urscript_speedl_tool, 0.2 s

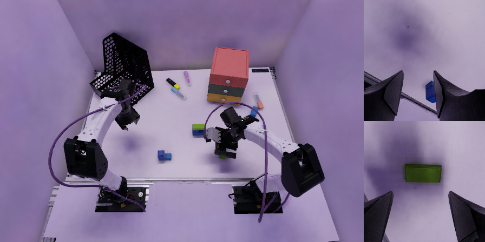R 186 894 382, -33 94 2, 10 1 99, 82. L -261 804 469, -22 95 23, 74 1 67, 43. Camera 952, -2 86 52, 100 2 0

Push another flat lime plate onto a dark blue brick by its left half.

speedl(in_tool([-0.010, 0.002, 0.046, -0.01, 0.01, 0.00]), a=5) # right
rq_move(0) # right
speedl(in_tool([0.000, 0.000, 0.000, 0.00, 0.00, 0.00]), a=5) # left
rq_move(120) # left
